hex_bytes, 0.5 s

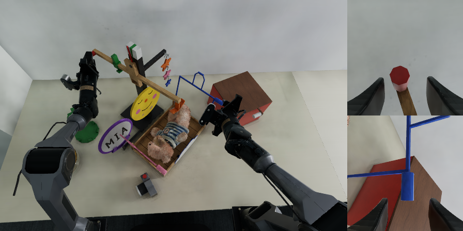R 193 640 389, 4 55 83, 41 -77 49, 40. L -315 584 572, -8 -14 99, 12 -98 -13, 40. Camera 895, 2 88 48, 100 -2 0

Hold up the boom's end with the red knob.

8008008008008008009957F080289E800800800978
